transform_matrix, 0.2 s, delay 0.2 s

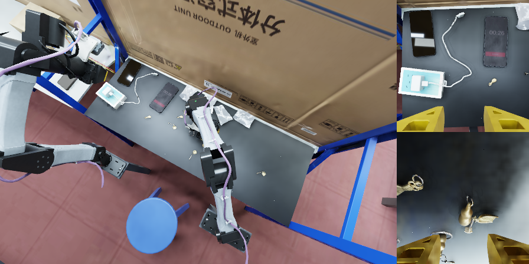R 329 -84 35, -1 -46 -89, 100 -1 -1, 31. L 275 350 322, 49 -2 -87, -3 -100 0, 26. Camera 108 -114 847, 25 12 -96, 47 -88 1
right matrix: -0.001 1.000 -0.014 0.329 0.888 -0.006 -0.460 -0.084 -0.460 -0.013 -0.888 0.035; gripper: 0.031
left matrix: 0.870 -0.033 0.492 0.275 -0.029 -0.999 -0.016 0.350 0.492 0.000 -0.871 0.322; gripper: 0.026

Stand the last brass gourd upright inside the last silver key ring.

right matrix: 0.027 0.999 -0.030 0.332 0.892 -0.038 -0.450 -0.082 -0.451 -0.014 -0.893 0.027; gripper: 0.023
left matrix: 0.870 -0.034 0.492 0.275 -0.030 -0.999 -0.016 0.350 0.492 0.000 -0.870 0.322
